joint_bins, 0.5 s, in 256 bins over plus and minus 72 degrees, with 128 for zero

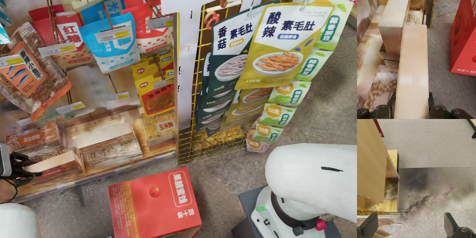R joints -21 -29 -30 -136 8 129 -53, 352 -654 853, 47 0 -88, -1 -100 -1, 88. L joints 78 84 -37 -103 25 142 118, 438 436 242, 3 -68 -73, -99 -9 4, 41. Camera -70 26 1367, 44 -14 -89, -30 -95 0

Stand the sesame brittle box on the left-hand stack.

128 128 128 128 128 128 128 255 117 134 127 148 122 119 135 3
